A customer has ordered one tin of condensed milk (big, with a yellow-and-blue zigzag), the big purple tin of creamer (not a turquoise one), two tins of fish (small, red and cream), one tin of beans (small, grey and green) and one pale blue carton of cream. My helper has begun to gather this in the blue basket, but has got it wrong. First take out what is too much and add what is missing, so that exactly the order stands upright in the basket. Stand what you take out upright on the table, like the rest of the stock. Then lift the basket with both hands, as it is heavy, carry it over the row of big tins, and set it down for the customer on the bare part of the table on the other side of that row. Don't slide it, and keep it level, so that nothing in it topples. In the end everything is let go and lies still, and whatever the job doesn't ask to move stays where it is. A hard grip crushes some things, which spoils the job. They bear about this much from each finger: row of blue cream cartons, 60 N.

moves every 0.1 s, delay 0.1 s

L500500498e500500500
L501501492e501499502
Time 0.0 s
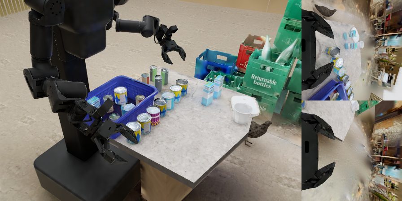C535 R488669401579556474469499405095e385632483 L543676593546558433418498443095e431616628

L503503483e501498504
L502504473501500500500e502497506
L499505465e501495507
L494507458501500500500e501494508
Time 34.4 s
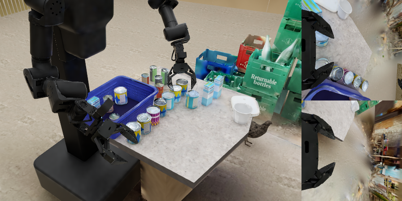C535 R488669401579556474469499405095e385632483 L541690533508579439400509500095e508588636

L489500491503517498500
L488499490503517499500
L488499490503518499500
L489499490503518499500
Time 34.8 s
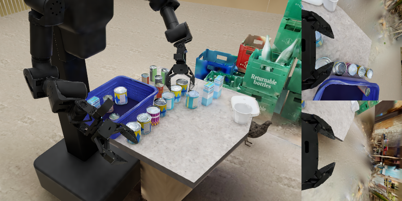C535 R488669401579556474469499405095e385632483 L536690529494582443404511526095e510590632

L489500491503517499500
L489500490503517499500
L488500490503518499500
L488499490502518498500
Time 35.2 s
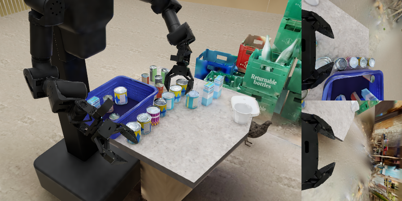C535 R488669401579556474469499405095e385632483 L531690526480585451414510550095e513593627

L489500490503518498500
L488501491503518499500
L488500489503518499500
L488501491503517499500
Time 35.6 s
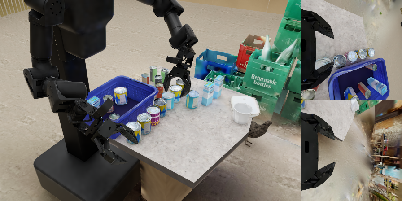C535 R488669401579556474469499405095e385632483 L526690523470587461431508572095e515596620

L487500489503518499500
L487501490503518499500
L486500488503518498500
L485501489503518498500
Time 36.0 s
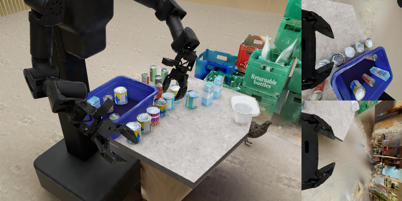C535 R488669401579556474469499405095e385632483 L520690519463589474451505587095e518598611

L484502487503517499500
L486503489503515499500
L490502491502511499500
L492503494501508499500
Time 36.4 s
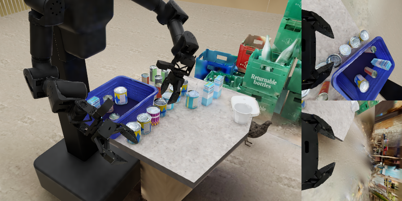C535 R488669401579556474469499405095e385632483 L514691515460590486472502596095e520601602

L493504495501506499500
L493504496501505500500
L495503497501504500500
L497503498501504500500
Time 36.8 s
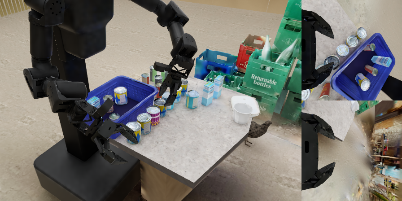C535 R488669401579556474469499405095e385632483 L511692513459591490480502598095e520602597

L496503497501504500500
L496503497501503499500
L495503497501503499500
L497502499
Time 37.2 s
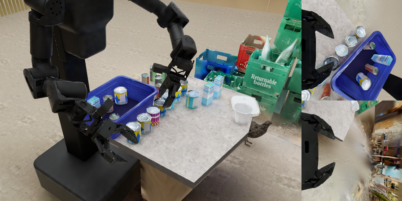C535 R488669401579556474469499405095e385632483 L509693512459591493485501599095e520602595

hold
hold
hold
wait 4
L498502500500500500485
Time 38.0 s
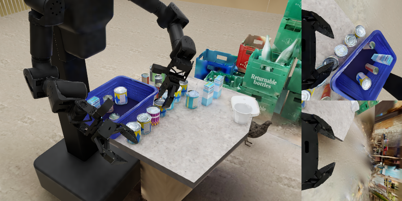C535 R488669401579556474469499405095e385632483 L509694511459591494486500599095e520603594

L496503501500500501485
L494503501500499501488
L494504501500499501494
L494504501
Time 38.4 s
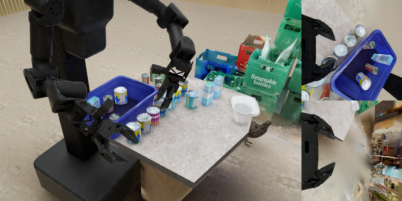C535 R488669401579556474469499405095e385632483 L508694512459591494486500599080e520603594

L495504501500498501500
L494504501
L494504501499498502500
L495505501
